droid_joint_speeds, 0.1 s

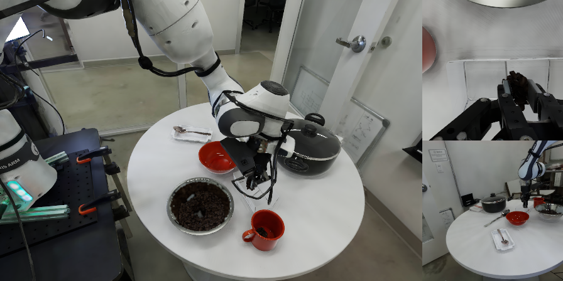R joints -20 48 1 -100 -2 148 -14, 610 -206 75, -2 1 -100, 5 100 0, 23. Camera 260 -578 658, 36 68 -64, 90 -44 3

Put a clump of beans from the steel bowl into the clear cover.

[-0.01, 0.09, 0.00, 0.06, 0.02, 0.02, -0.01, 1.00]
